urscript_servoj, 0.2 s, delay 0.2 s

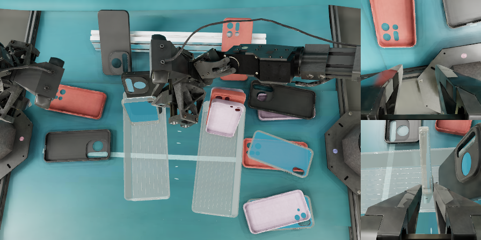R joints -14 8 17 40 28 -47, 70 40 160, -12 70 -71, 99 8 -8, 10. L joints 23 -35 45 1 80 34, 73 308 161, 2 1 -100, -98 19 -2, 34. Camera -158 -31 790, 28 3 -96, 4 -100 -2
servoj([-0.2461, 0.1338, 0.2991, 0.6906, 0.4867, -0.8133]) # right
rq_move(217) # right
servoj([0.4036, -0.6136, 0.7883, 0.0236, 1.3997, 0.5858]) # left
rq_move(131) # left

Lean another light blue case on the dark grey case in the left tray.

servoj([-0.2458, 0.1338, 0.3052, 0.6927, 0.4945, -0.8043]) # right
rq_move(255) # right
servoj([0.4090, -0.5983, 0.7993, 0.0067, 1.4000, 0.5896]) # left
rq_move(128) # left
